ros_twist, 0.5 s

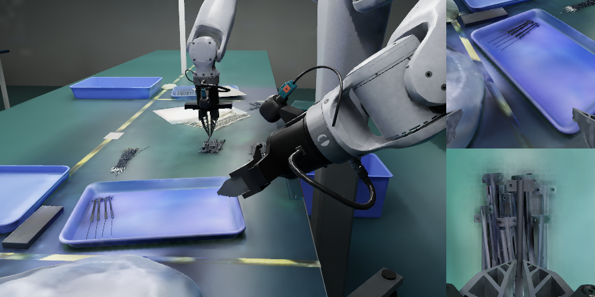R 356 -105 45, -3 0 -100, 100 -4 -3, 3. L 238 503 162, 69 -40 -61, -47 -88 4, 83. Camera 221 1009 398, 8 -94 -34, -100 -8 -1

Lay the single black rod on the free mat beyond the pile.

right_twist: {linear: {x: 0.113, y: 0.015, z: -0.003}, angular: {x: 0.01, y: -0.05, z: 0.06}}
right_gripper: {position: 0.000}
left_twist: {linear: {x: 0.000, y: 0.000, z: 0.000}, angular: {x: 0.00, y: 0.00, z: 0.00}}
left_gripper: {position: 0.083}
